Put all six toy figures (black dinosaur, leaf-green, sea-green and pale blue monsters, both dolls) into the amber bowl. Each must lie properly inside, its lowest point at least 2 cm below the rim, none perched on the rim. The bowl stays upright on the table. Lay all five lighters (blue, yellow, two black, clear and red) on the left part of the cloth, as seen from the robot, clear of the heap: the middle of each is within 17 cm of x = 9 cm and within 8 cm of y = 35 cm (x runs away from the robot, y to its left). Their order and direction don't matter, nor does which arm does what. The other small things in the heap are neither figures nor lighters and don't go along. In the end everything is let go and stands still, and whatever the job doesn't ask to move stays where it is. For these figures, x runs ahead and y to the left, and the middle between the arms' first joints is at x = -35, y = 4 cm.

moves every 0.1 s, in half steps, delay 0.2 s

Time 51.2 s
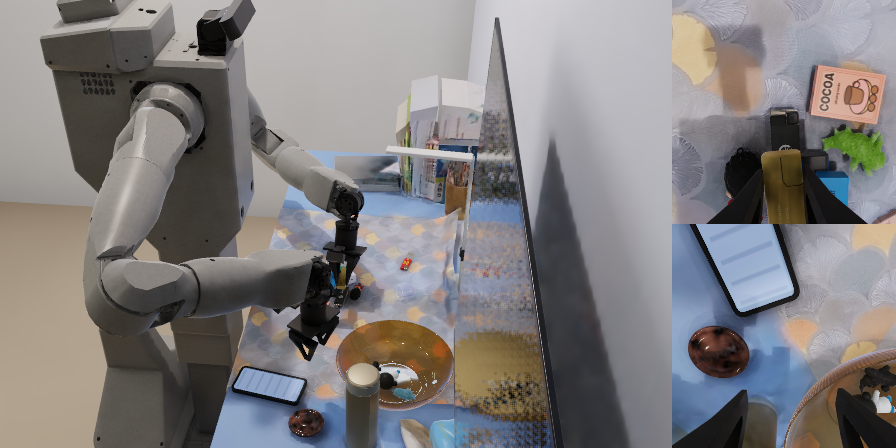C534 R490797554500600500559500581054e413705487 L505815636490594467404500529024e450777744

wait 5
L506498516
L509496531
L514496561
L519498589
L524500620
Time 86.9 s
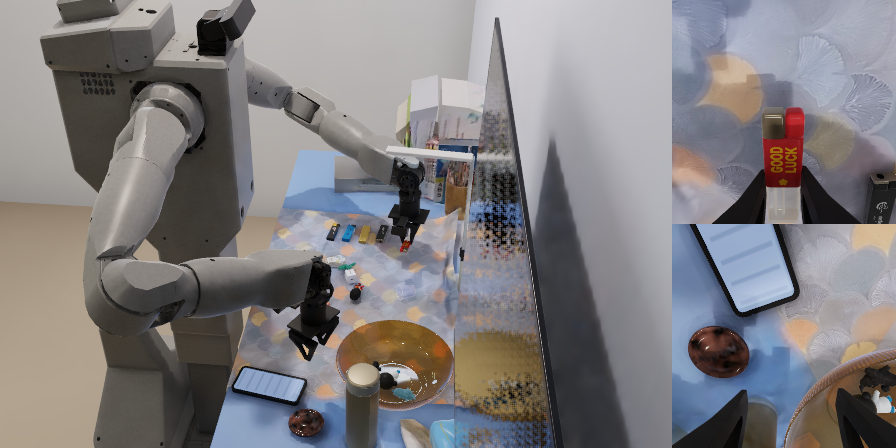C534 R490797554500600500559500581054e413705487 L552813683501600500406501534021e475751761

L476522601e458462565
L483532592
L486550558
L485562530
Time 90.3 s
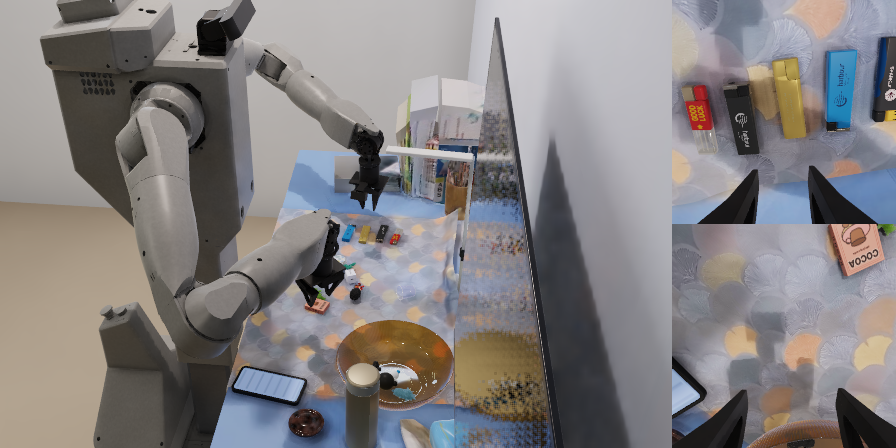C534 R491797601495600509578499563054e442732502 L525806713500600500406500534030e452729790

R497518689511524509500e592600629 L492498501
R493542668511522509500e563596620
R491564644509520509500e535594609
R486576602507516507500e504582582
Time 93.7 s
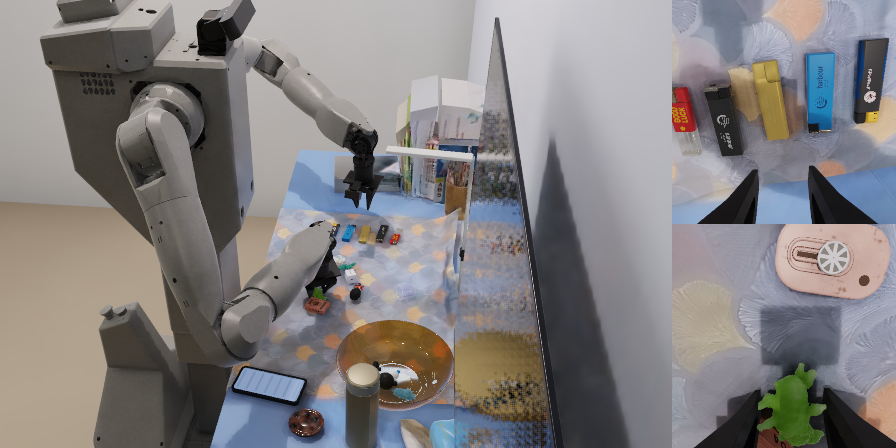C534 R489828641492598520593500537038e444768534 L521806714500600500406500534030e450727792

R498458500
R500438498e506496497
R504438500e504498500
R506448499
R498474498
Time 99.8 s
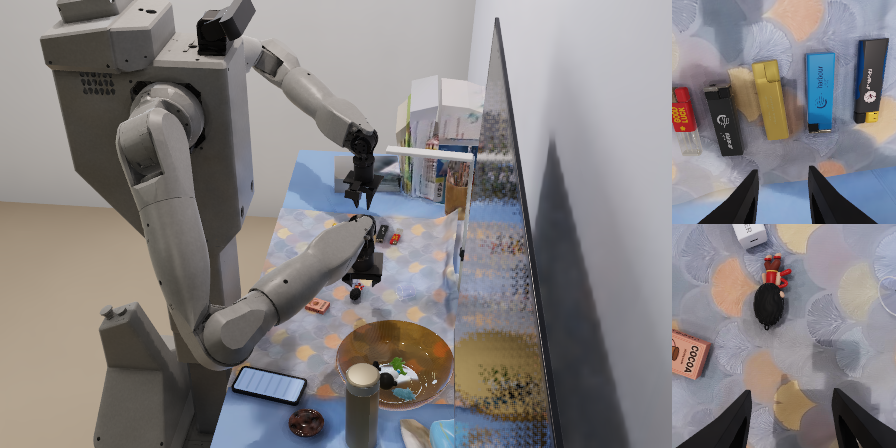C534 R517806626504595531600499490050e442765530 L521806714500600500406500534030e450727792

R496540521e474536539
R495532515
R493514511
R500502504
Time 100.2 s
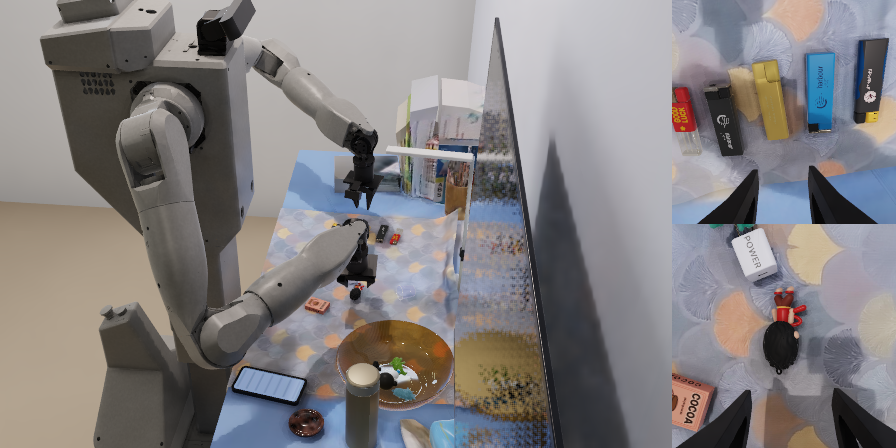C534 R515814633505594533599499488050e438772538 L521806714500600500406500534030e450727792

hold
R502496502
R502496502
R502496502
R502496500
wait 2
R501516508
R502532516
R498542520
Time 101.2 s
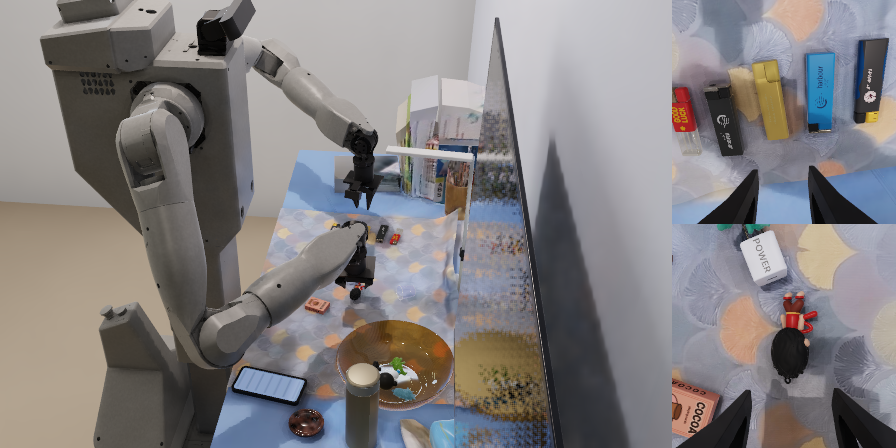C534 R514815634504594533599500489050e437774539 L521806714500600500406500534030e450727792

R494544519e476528539
R490544517e470530539
R484542522
R489530515
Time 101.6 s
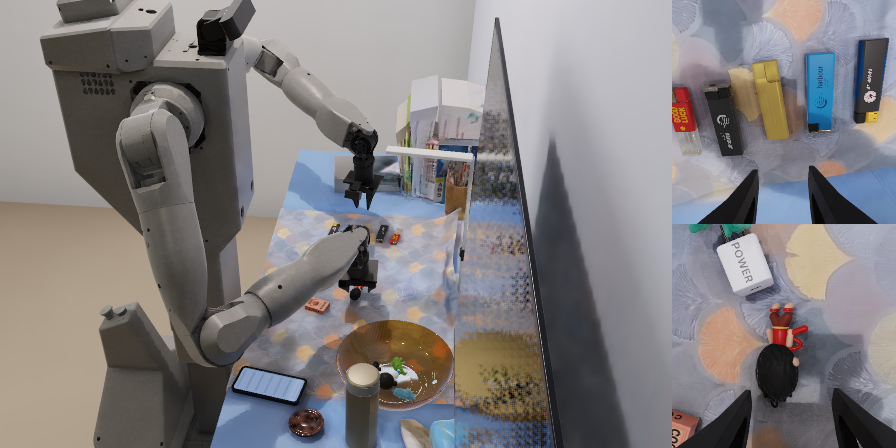C534 R517820636506594533599498489050e436776543 L521806714500600500406500534030e450727792

R495524509
R497520506e481516526
R496516504e477518529
R489512509502500504460
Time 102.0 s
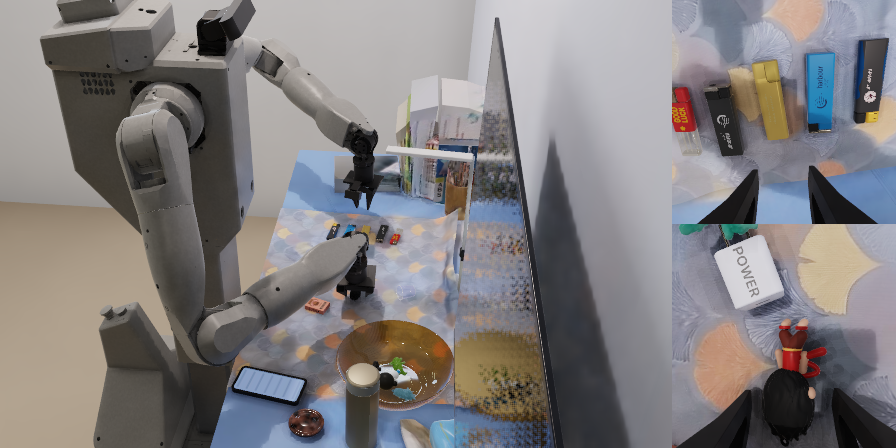C534 R516827638504594534599499489050e433779548 L521806714500600500406500534030e450727792

R485510510502498504460
R492506503500500502463
R494504501500500502477
R496504500500500502477
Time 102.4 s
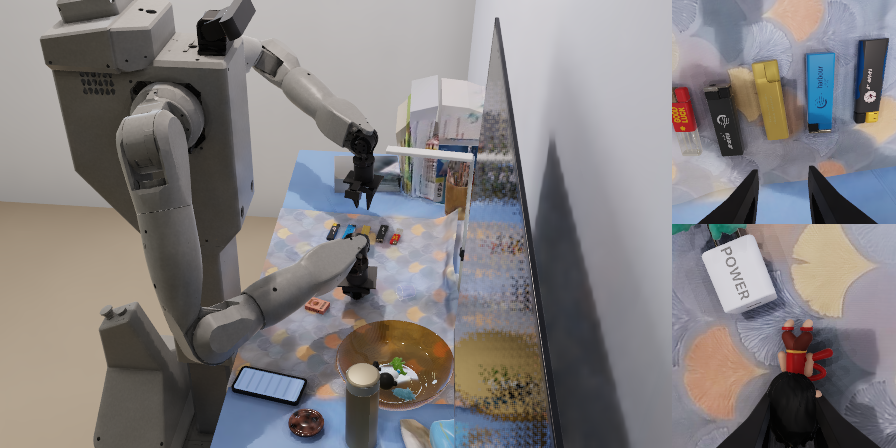C534 R516828639504594534599499489023e431781551 L521806714500600500406500534030e450727792

R496504500500500500477
R496492500
R496480498
R496458498
R500440500e504500504
R508440497e505502508
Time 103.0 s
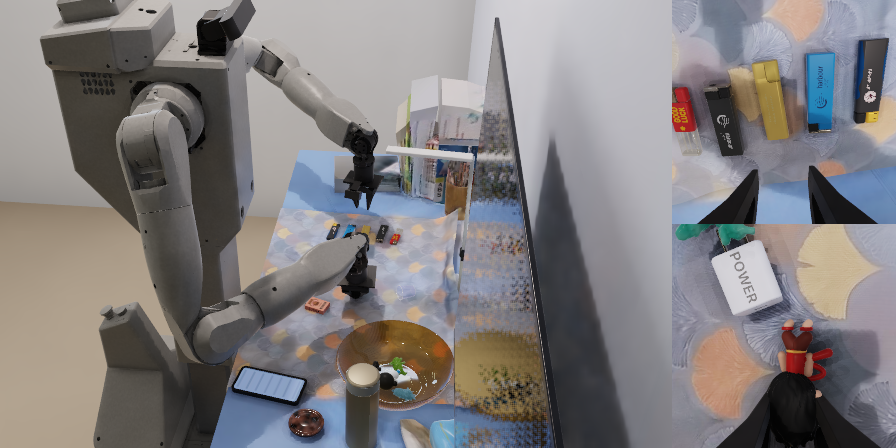C534 R515827639504594534599500489023e431781551 L521806714500600500406500534030e450727792

R510448499
R500470504
R498488502
R502496500
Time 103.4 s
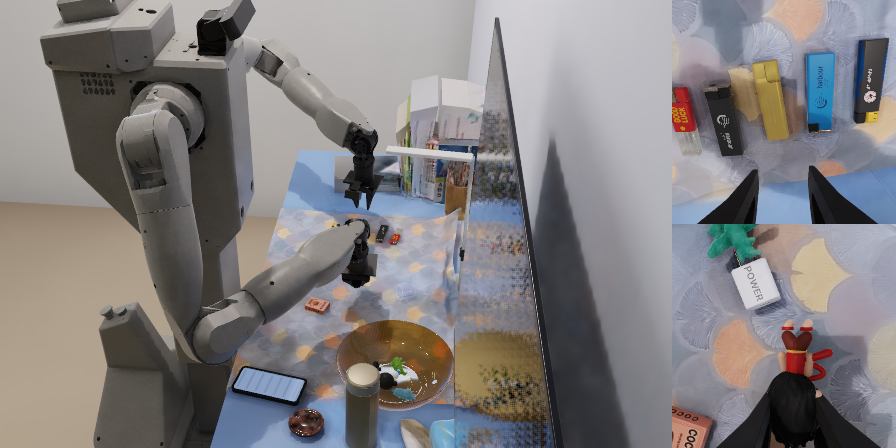C534 R515816639504594534599500489023e432781551 L521806714500600500406500534030e450727792

R502498500
R504498500
R502498500
R502498500
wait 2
R503490486498498500490
R505484471496496500490
R512472438492492499490
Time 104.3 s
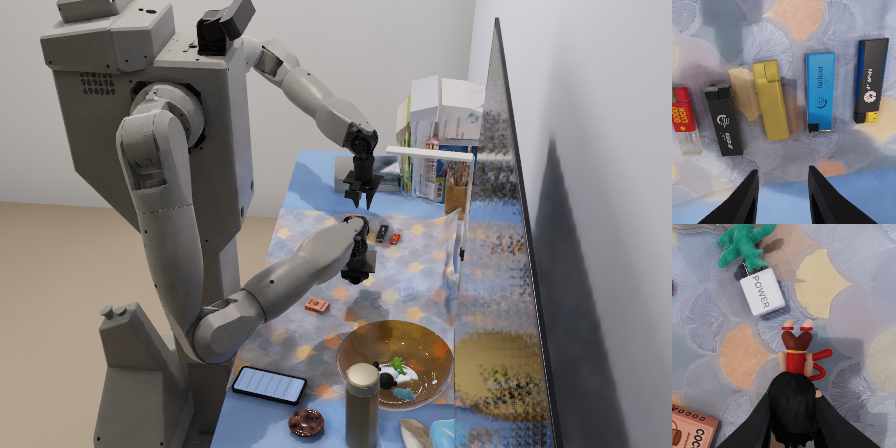C534 R515815639504594534599500490023e432781550 L521806714500600500406500534031e450727792

R515462416488488497490
R522454383483484496490e518450420
R528454362481482494490e515438408
R529464350481480494490
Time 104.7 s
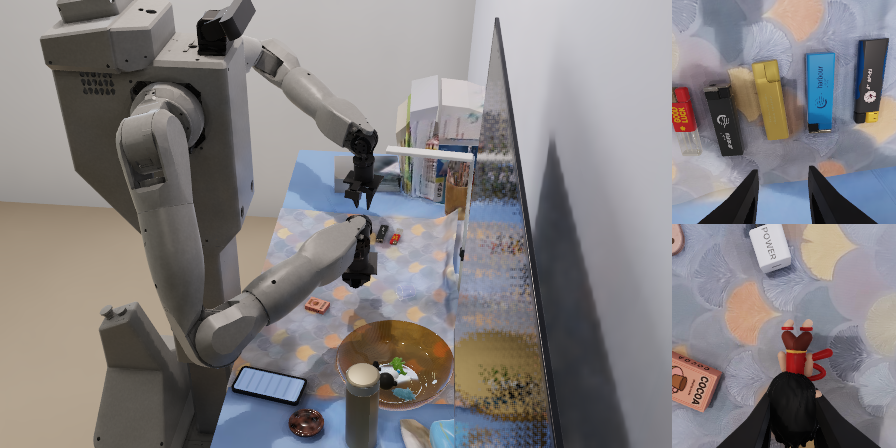C534 R515810628500596529600501497023e435775542 L521806714500600500406500534031e450727792

R526472345479480496490
R524484343479480496490
R522490345479480496490e492412404
R520498345479482496490e489408409
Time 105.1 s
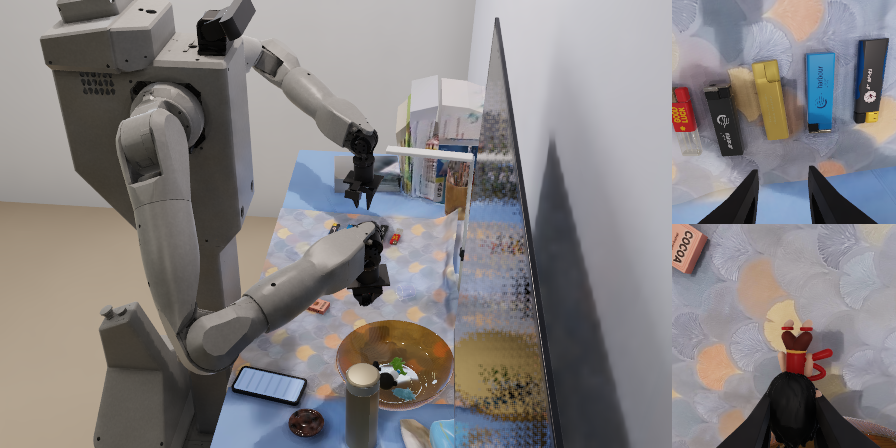C534 R520803601500598517599497512023e436763525 L521806714500600500406500534031e450727792

R525498333479480496490e485410417
R528510326478480496490e477422432
R527522334478482496490
R518544378482484498490
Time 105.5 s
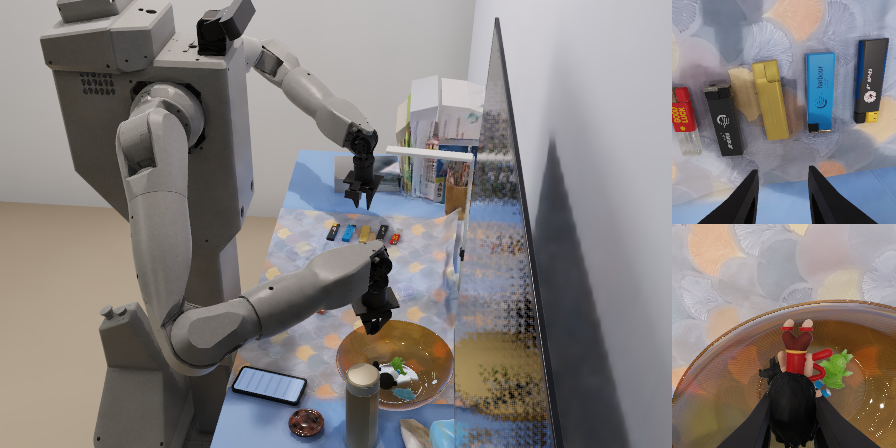C534 R524803573500600506596498527023e434749510 L521806714500600500406500534031e450727792

R509564413486486499490
R499574452492488501490
R495570472494492501490
R495552490
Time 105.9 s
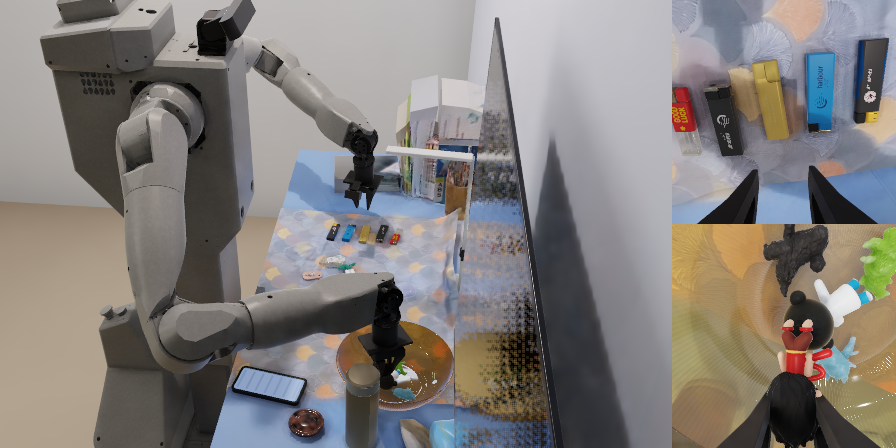C534 R529811549503600494593499538023e431742504 L521806714500600500406500534031e450727792

R498540502
R494536501500500500514
R488528501500500502514
R486526503500500502513
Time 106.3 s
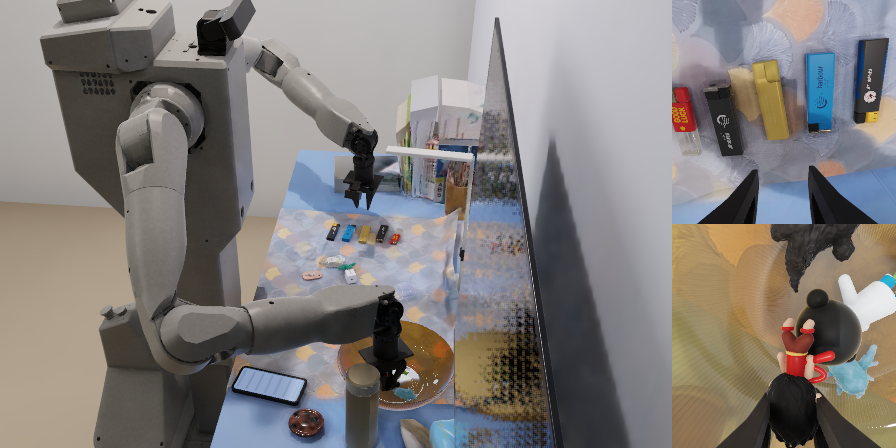C534 R530816547505600492591499541024e431744505 L521806714500600500406500534031e450727792

R490512503
hold
hold
hold
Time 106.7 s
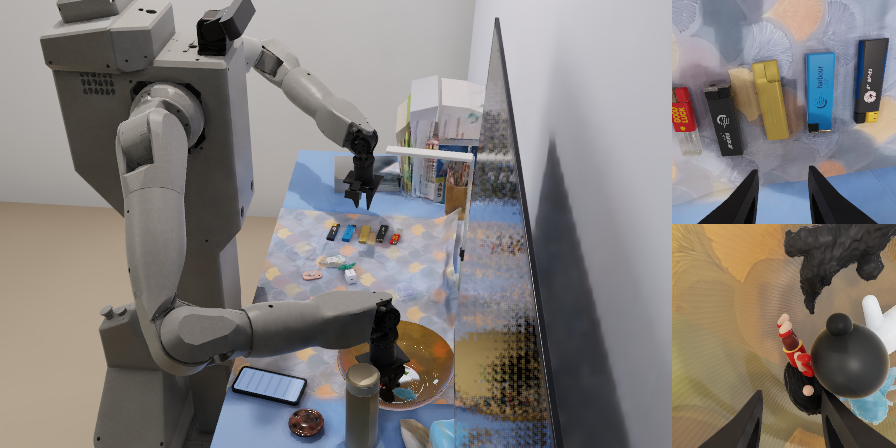C534 R528821547503600492591500541036e430745506 L521806714500600500406500534031e450727792

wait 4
R498484502 L487500507
R498468504 L473500513
R498440522502500500500 L443502528
R496422539502498502500 L422502540
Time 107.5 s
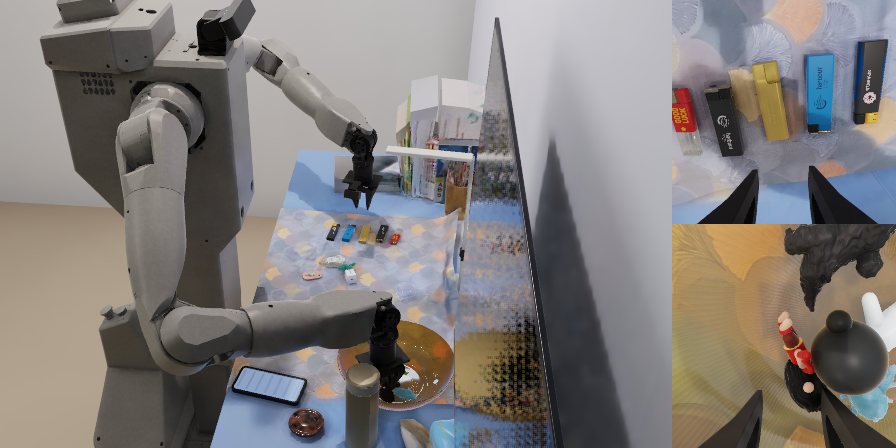C534 R528820547503600492591500541036e430744506 L520806714500600499406501535031e448725793

R496424581504496500533 L405502550
R496436615506496499533 L403502554
R487464644508494501520 L418502545
R484486658508492501500 L429502537
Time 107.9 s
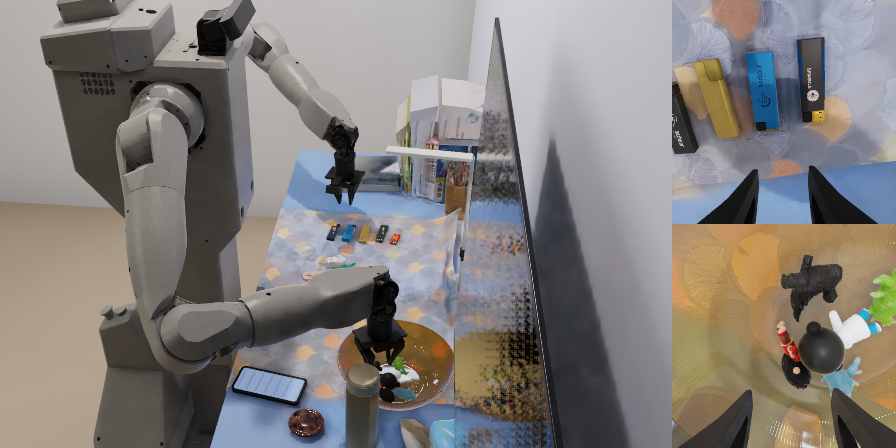C534 R526807557501600493591502540057e433744506 L507805720501600498406502534031e441714799

R482496659508492501500e562534552 L453502527
R482496657506494501500e568528553 L466500518
R491484652506494499500 L483500510
R501480651508494497500 L494500503
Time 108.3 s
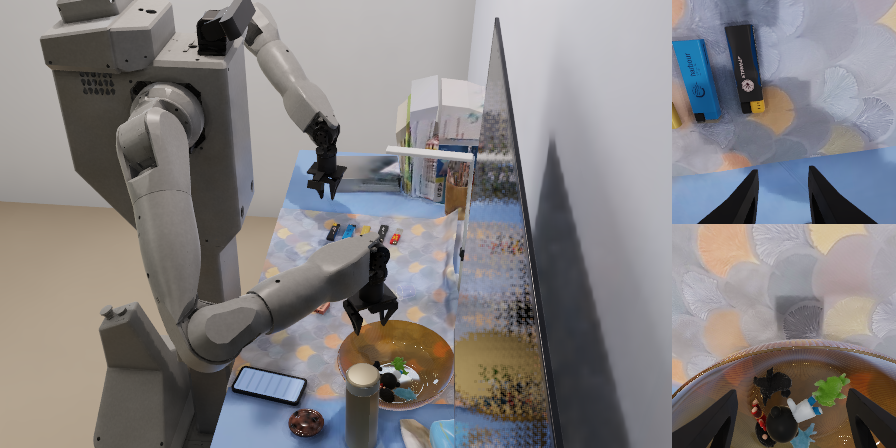C534 R520807587498600497590503544067e442752515 L495805727501600500406501534031e435701803

R490488656508494499500
R480496657506494503500e580512574
R480496657508492503500e586500576
R490488656506494501500e589498585
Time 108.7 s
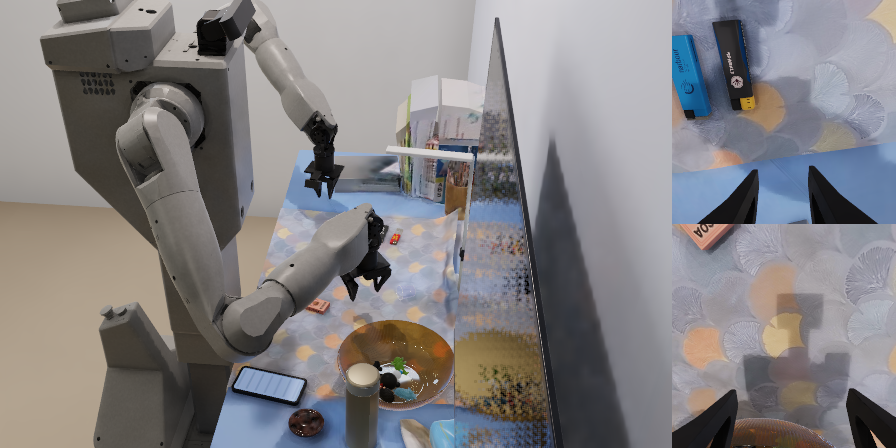C534 R518805616498600501589501547067e454758529 L493805728500600500406500534031e434699803

R505482650506496497500
R494486655508494497500
R484504640506494501500e558504595
R476516623504494504500e551498585
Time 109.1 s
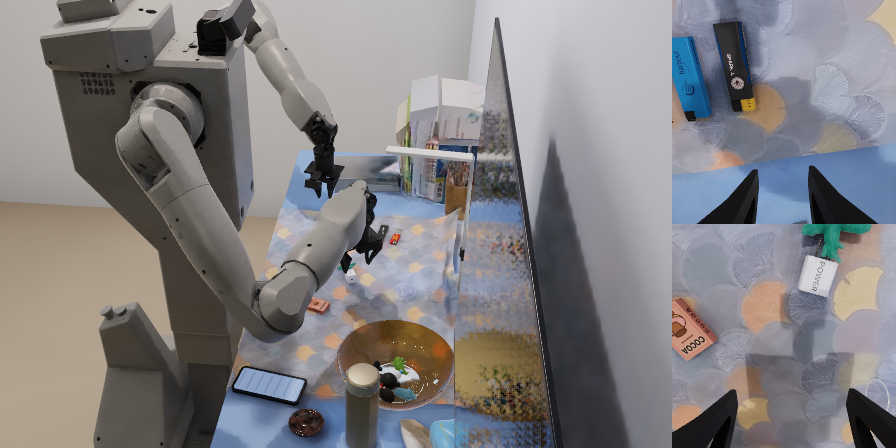C534 R515804644497600505587500549067e467760545 L493805727500600500406500534031e434699803

R492526577
R510532541
R505542508
R498538500e500500498
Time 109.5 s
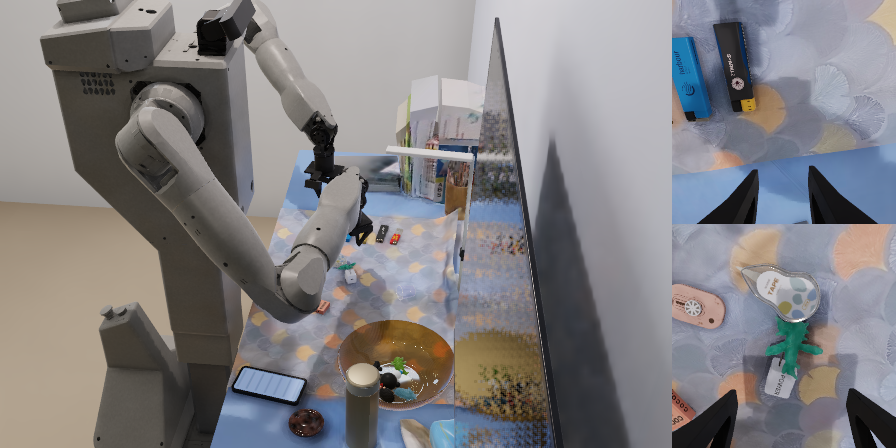C534 R510808665494600508585501553067e474762560 L493805727500600500406500534031e434699803

R494522501e506494495
R498506498
R510492497
R510494497
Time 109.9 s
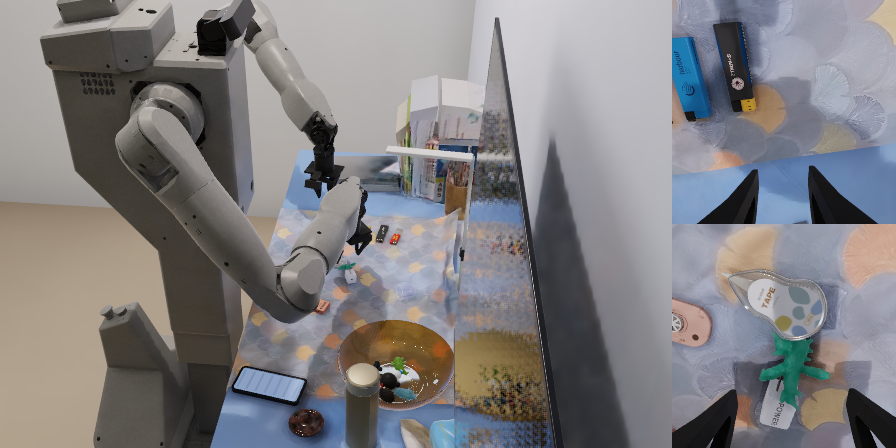C534 R509816666494600507585502552067e474763561 L493805727500600500406500534031e434699803

R506498497
R504498498
R504498498
hold
hold
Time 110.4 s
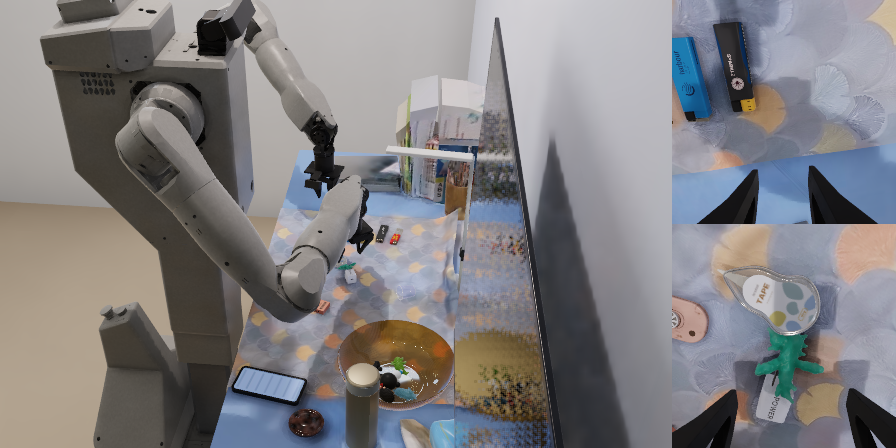C534 R511815666495600507585501552067e474763561 L493805727500600500406500534031e434699803

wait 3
R500516496502496500506
R499530494502494500506
R495540494
R492544497
